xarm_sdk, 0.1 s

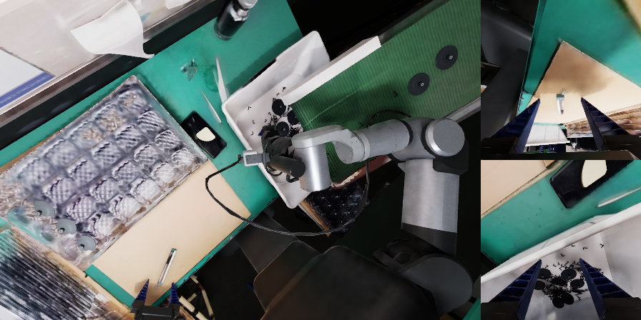R 306 -207 103, -1 -1 -100, 91 -42 0, 76. L 113 359 17, 22 -38 -90, 86 51 0, 85. Camera 540 26 753, -32 -21 -93, -54 -76 36
right.set_servo_cartesian([305.6, -206.7, 102.8, -179.8, 0.6, 65.0])
right.set_gripper_position(625)
left.set_servo_cartesian([113.4, 358.9, 16.8, -180.0, 26.2, 120.6])
left.set_gripper_position(701)

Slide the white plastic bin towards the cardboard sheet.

right.set_servo_cartesian([306.5, -190.2, 102.7, -179.6, -0.1, 65.3])
right.set_gripper_position(631)
left.set_servo_cartesian([113.2, 358.8, 16.7, -179.9, 26.2, 120.7])
left.set_gripper_position(704)
